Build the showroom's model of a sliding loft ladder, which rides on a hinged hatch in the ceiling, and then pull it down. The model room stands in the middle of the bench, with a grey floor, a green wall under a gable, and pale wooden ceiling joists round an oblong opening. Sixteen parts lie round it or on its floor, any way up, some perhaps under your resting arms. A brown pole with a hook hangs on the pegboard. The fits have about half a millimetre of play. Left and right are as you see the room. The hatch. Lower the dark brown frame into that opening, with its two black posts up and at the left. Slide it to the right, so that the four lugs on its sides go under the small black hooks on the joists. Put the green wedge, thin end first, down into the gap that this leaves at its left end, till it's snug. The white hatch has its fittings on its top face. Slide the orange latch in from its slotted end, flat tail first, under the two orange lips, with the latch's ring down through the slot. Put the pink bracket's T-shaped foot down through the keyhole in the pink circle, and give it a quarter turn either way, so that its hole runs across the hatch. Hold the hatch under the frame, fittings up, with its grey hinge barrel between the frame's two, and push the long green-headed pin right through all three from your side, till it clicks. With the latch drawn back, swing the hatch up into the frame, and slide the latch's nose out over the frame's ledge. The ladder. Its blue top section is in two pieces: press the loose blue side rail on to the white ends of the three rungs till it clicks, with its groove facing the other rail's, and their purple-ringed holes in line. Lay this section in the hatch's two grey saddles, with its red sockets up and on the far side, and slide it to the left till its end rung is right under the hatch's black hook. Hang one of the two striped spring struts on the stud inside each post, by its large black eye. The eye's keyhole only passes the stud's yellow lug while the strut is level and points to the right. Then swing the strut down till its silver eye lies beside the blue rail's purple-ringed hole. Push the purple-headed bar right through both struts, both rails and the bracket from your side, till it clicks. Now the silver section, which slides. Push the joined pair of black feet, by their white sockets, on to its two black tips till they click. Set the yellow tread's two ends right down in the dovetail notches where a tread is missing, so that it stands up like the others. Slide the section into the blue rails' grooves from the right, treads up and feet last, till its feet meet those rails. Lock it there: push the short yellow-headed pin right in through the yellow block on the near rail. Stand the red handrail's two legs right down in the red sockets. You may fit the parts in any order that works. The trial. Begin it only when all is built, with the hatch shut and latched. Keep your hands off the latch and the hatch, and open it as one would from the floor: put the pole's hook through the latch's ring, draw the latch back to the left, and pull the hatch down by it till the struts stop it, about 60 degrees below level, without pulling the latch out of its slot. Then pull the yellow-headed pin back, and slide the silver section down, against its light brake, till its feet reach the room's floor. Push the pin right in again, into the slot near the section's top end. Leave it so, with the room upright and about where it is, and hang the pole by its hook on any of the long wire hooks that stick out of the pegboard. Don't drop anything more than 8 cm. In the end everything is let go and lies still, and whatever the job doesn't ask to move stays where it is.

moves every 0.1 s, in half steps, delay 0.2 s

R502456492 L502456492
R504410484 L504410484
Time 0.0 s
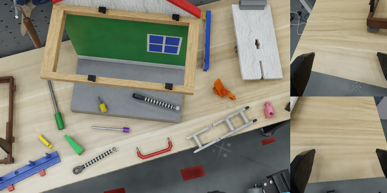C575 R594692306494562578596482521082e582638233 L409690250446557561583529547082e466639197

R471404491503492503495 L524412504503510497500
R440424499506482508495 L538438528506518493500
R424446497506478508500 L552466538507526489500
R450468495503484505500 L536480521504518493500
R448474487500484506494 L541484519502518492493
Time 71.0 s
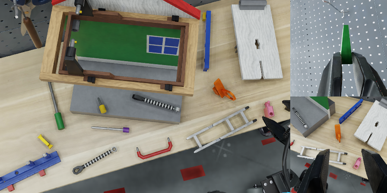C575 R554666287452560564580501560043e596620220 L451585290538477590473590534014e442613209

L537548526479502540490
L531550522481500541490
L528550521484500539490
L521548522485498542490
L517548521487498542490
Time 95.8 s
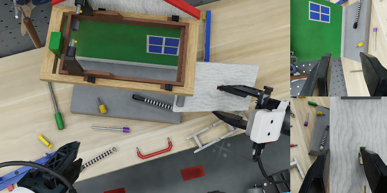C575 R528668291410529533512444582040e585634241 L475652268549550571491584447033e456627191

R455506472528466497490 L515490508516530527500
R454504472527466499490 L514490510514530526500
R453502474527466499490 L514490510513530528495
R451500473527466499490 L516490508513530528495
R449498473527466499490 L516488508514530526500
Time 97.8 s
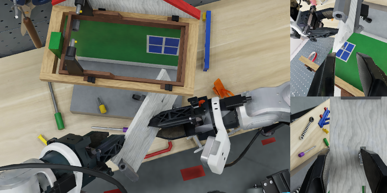C575 R502663278405526484471407523040e571636257 L490643273555569548416547528026e444621217

L509496504513526520500
L507494506511520515500
L501500502503508505500
hold
L499496506
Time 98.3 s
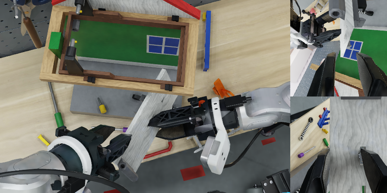C575 R502663278404525484472407524040e571636257 L492643273553572545417535543026e444620222

L499494506
L500494506
L500494506
L501494504
hold
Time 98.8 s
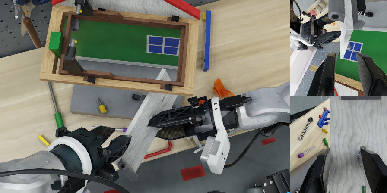C575 R502663278404525484472407524040e571636257 L491643273553572545417535543026e444620222

hold
hold
hold
L507514506
L514526512499500496500
L516534517499500498494
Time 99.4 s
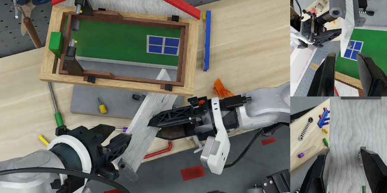C575 R502663278404525484472407524040e571636257 L492642274554571545417536543026e445621222

L513532514500500502494
L512528509
L507518506
L507514506e499496504
L507514506e499496504
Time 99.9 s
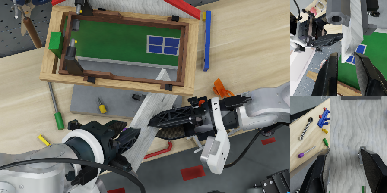C575 R502663278404525484472407524040e571636257 L496648276555570545418537543021e447625224

L509516506
L511514507
L511514507
L507512506
L503508503
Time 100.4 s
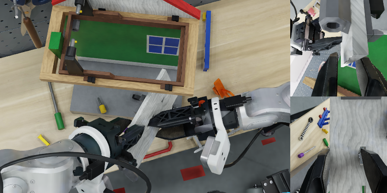C575 R502663278404525484472407524040e571636257 L497650278555570545417537542021e448626225

L502504500
hold
hold
L502500499500502500480
L502500499500502500480
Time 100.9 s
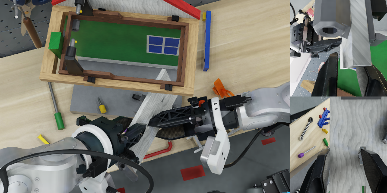C575 R502663278404525484472407524040e571636257 L498651279554571545417537542021e449627226

L502500499500502500493
L500500498500502500494
L500500498500500500494
L500500498500500500494
hold
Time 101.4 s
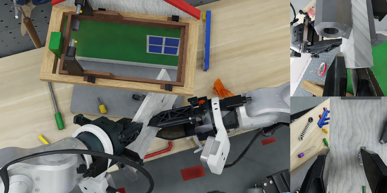C575 R502663278404525485472407524040e571636257 L498652279554571545417537542007e449627226

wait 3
R500498500500500500514
R500498500500500500505
hold
R498496501
hold
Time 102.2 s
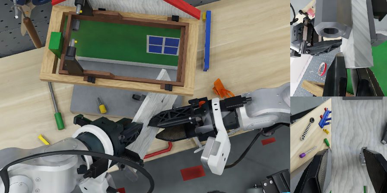C575 R502663277405525484471407525045e571636257 L498652278554571545417536542007e449627226

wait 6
R514496502
R530492505
R540490506
R542492506
R541504502489512503500 L497500505
